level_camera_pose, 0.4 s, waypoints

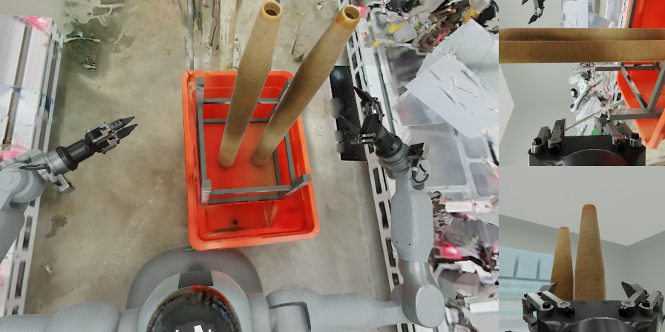R 342 598 358, -81 -43 39, 45 -2 90, 96. L -191 787 352, 80 0 60, 0 100 0, 43. Camera 1533, 16 94 29, 99 -17 0
R585650339419457539545498590096 L452697338580500560500600500043

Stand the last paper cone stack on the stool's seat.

R588649338419457540545499589097
